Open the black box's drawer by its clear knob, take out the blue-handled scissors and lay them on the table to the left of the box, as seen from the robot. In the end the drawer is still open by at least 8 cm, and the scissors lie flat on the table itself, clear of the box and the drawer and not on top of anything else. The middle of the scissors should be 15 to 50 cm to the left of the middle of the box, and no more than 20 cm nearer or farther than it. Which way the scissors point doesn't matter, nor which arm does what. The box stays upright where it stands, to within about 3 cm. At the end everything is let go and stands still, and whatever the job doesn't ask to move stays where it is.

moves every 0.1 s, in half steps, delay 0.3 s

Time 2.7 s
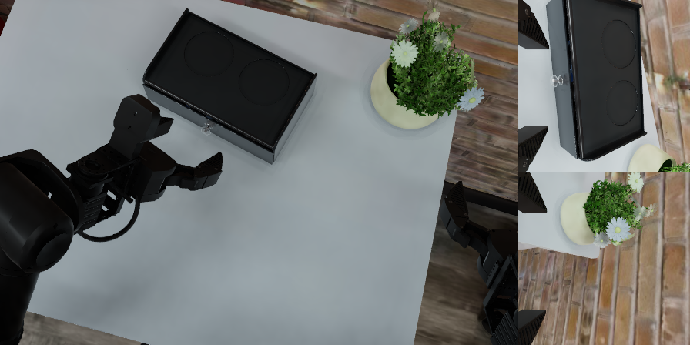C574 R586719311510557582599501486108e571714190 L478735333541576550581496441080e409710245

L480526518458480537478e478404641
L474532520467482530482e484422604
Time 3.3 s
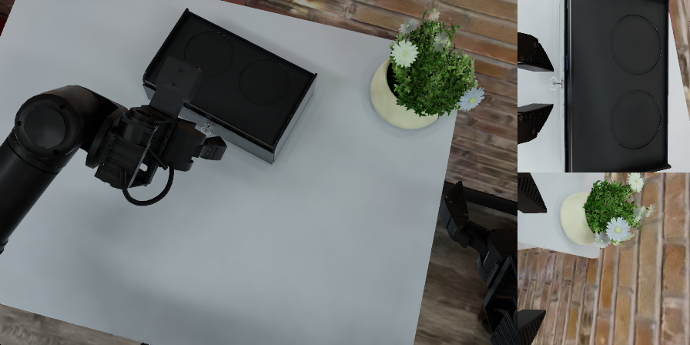C574 R586719311510557582599501486108e571714190 L478741336518593533587501451038e404695271

L504504501500502500466e489488505
L502500499500500500477e487486506
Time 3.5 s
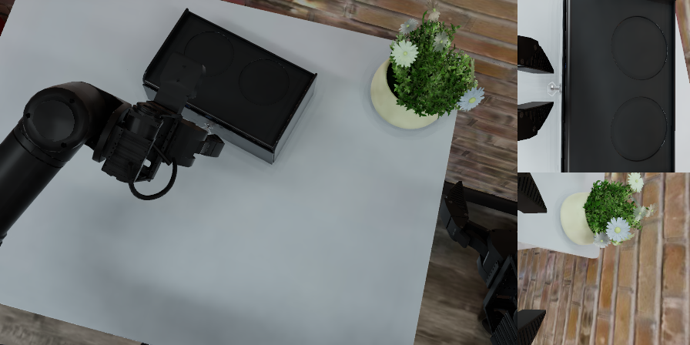C574 R586719311510557582599501486108e571714190 L478744337517593533587501451034e404694272

L500500500500500500483
L500500500500500500483
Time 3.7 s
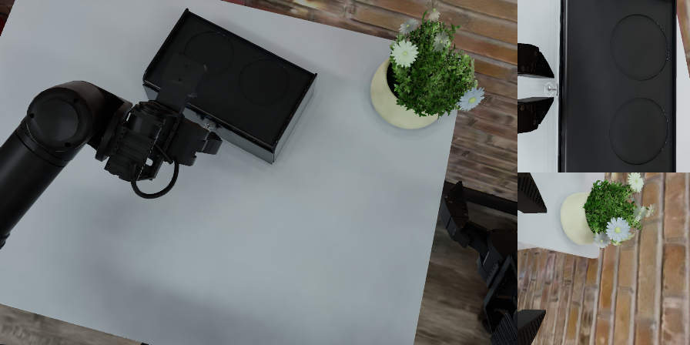C574 R586719311510557582599501486108e571714190 L479744337518593532587501451021e404694272

L500500500500500500483
L495500489
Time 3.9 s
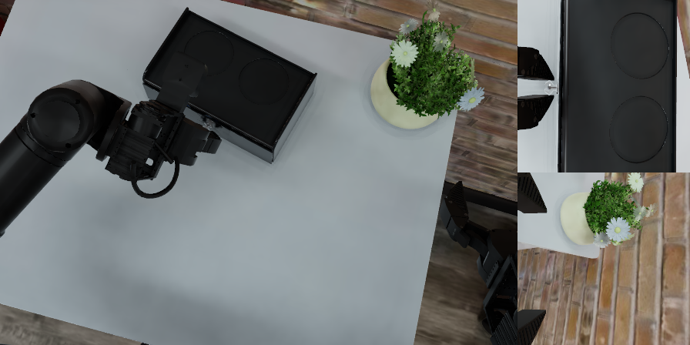C574 R586719311510557582599501486108e571714190 L479744337518593532587501451019e403692273

L490500478
L487500475
L487500475e463480486
